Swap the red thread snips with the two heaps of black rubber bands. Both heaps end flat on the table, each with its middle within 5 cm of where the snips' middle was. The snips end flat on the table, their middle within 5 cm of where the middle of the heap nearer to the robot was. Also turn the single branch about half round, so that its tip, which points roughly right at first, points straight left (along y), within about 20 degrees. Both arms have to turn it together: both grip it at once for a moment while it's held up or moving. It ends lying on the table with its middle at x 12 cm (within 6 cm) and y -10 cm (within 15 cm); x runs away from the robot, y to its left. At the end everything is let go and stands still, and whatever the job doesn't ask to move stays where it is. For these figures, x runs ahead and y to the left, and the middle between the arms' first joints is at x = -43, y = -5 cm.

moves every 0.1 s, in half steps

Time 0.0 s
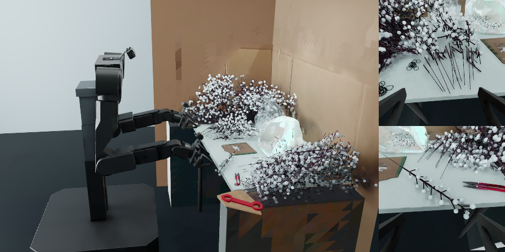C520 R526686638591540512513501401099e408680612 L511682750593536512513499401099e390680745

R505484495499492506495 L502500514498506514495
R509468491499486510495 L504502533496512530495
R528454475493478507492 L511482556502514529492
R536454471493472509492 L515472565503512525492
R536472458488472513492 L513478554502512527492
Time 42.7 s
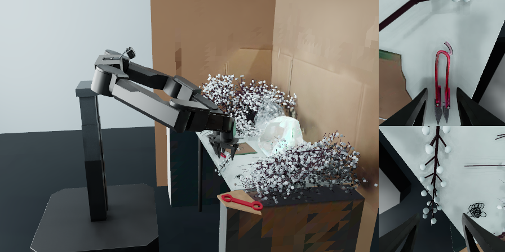C520 R542683633503600507593500462059e490603581 L540698681508598484410500456039e487616739

L498504500500500500492
L497504504500500500492
L497504504500498500492
L497506504502498500492
L497504504502500502492
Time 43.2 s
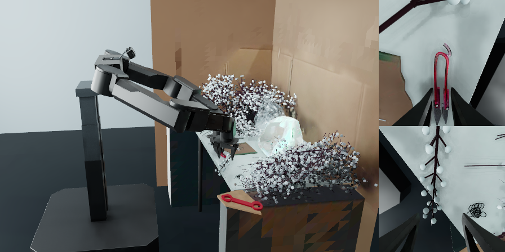C520 R542683633503600507593500462059e490603581 L540698681508598484410500456022e487616739

L497504506500500500492
L501506506500498500492
L499504504500500500492
L499504504500500500495
L499504508502498500495
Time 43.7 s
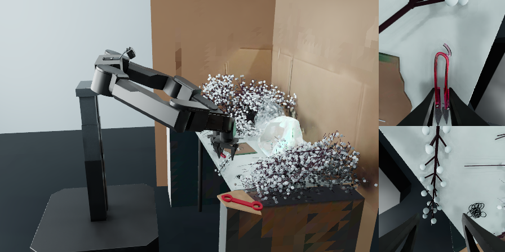C520 R542683633503600507593500462059e490603581 L540698680508598484410500456018e487616739

L499482506500498500506
L499462506
L498444498
L506432497
L511444495
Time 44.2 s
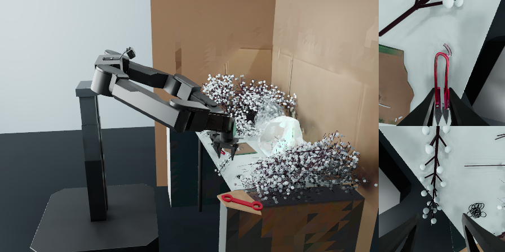C520 R542683633503600507593500462059e490603581 L539692681507599486411500455018e488614741

L507466495
L500484498
L502484500
L502484500
L502486500
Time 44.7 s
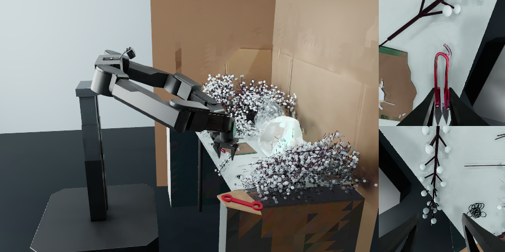C520 R542683633502600507593500462059e490603581 L539691681508599485410500456018e488613742

L502488500
L502488498
L502490498
L504494501
hold
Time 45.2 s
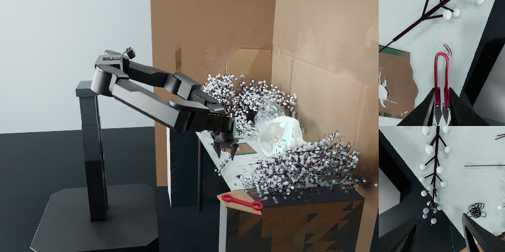C520 R542683633502600507593500462059e490603581 L539689681508598484410500456018e488612744

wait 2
R499500510 L499480510
R497500520 L497458520502498500500
R493500550500498500507 L494460544500496498500
R492500574502498500507 L488478557498494498500
R487500595504494501500 L479496566500492502500
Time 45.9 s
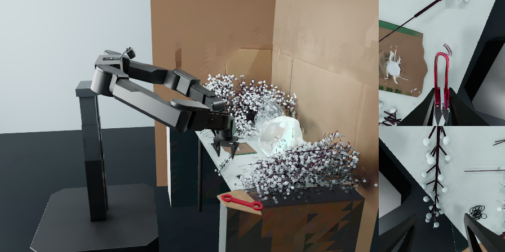C520 R542682638504600505591499459064e491604584 L539682691509599486413501451018e486609754

R485500599504494501500 L477500565500492502500
R483502593 L476502559498494502500
R482504588 L476504559498494502500e469516562
R480506590502494502500 L479506564500492500500e468516560
R479508592502494502500 L475512563498492502500
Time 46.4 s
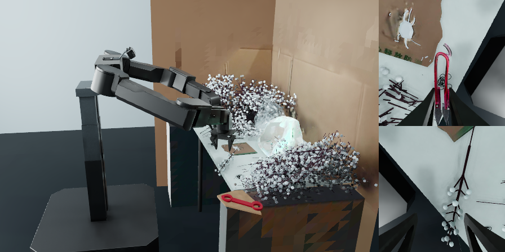C520 R541681657505600505592498460064e496606594 L536681709511598486417501444018e479609770

R480508590501496504500 L473512563500492502500
R478510588501496504500 L477508565500492502500
R482510586 L475508563500492502500
R483510582 L477510564500492500500
R485510581 L476512561498492502500
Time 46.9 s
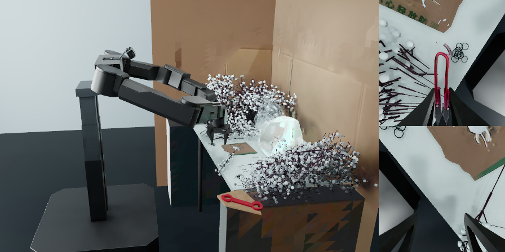C520 R537681676504600506593499462064e500608607 L532681727512598487423501437018e471608783

R487510579e515500569 L475510563498492502500
R490512577e515498571 L477510564500492502500
R492508574 L477510565500492502500e458512541
R500498577 L477510564498492502500e458514539
R500496577 L475514565500490502500
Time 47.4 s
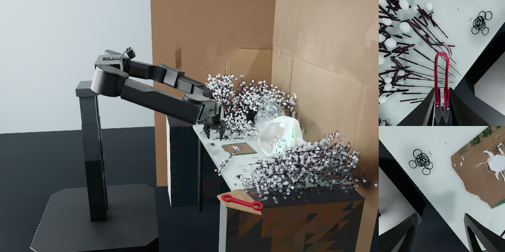C520 R534683692502600507593501462064e503610621 L529681742513598487428500431018e463608793

R498506576 L478512570502490502500
R498514572 L479508566500490502500
R497520568 L481510566500490502500
R500534544e496504560 L478512570500490502500
R501550524e494512546 L480514574500488502500
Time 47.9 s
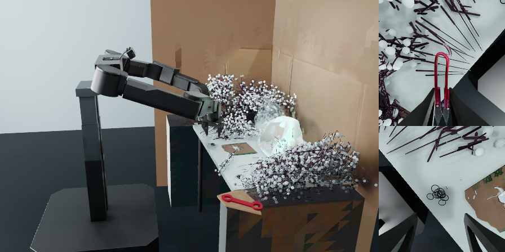C520 R533686709503600508593500463064e502611637 L524680761514598489433501425018e453606801

R503556505 L480514576500488502500
R499546504 L483524578502486502500e465512519
R493538505 L483532578502486502500e470518516
R495528507 L482538572502488502500
R497524508 L487546555502490502500
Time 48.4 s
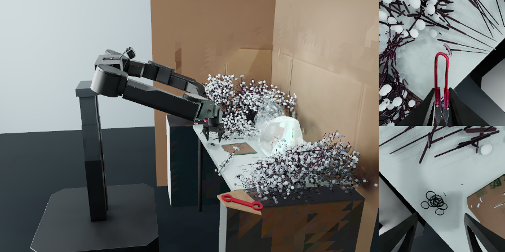C520 R533692709503600507592500461064e502613640 L521684776515598489440500420018e446607806

R495522507 L493550535502492502500
R493520507 L494550517501496504500
R493516507 L492544511
R493514507 L495540503
R493514507 L495540495
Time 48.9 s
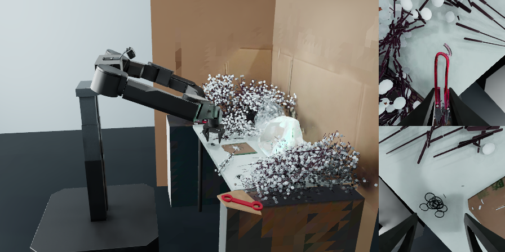C520 R533694709503600507592500461064e501614640 L521690781516598489442501418018e446609805

R493514507 L495538495
R493510505 L494536497
R500504500 L492532499
L492530499
L492532499
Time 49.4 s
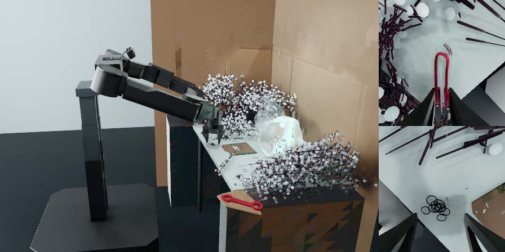C520 R533695709503600506592500461064e501615642 L521693780516598489442500418018e447610805

L494532499
L492530497
L492526497
L492522499
L492522499
